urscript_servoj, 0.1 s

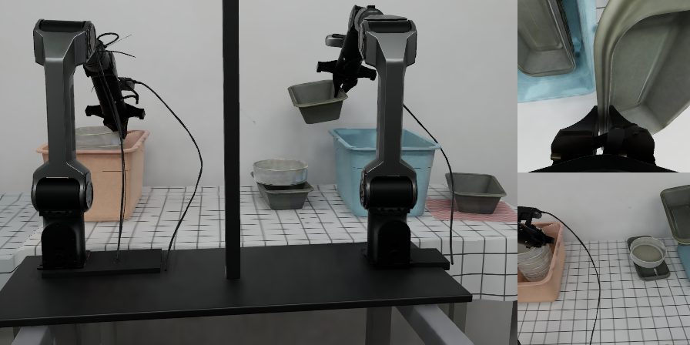R joints -2 91 -93 12 55 -5, 450 -279 293, 64 12 -76, -1 99 15, 9. L joints -7 93 -73 -8 36 12, 441 273 192, 59 -7 -80, 18 98 4, 4. Camera -1043 -22 414, 98 -3 -22, -3 -100 0
servoj([-0.0414, 1.5953, -1.6199, 0.2034, 0.9529, -0.0852]) # right
rq_move(232) # right
servoj([-0.1137, 1.6318, -1.2719, -0.1361, 0.6209, 0.2061]) # left
rq_move(245) # left

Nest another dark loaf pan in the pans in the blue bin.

servoj([-0.0395, 1.5976, -1.6240, 0.2032, 0.9547, -0.0859]) # right
rq_move(255) # right
servoj([-0.1120, 1.6374, -1.2792, -0.1456, 0.6402, 0.2069]) # left
rq_move(255) # left
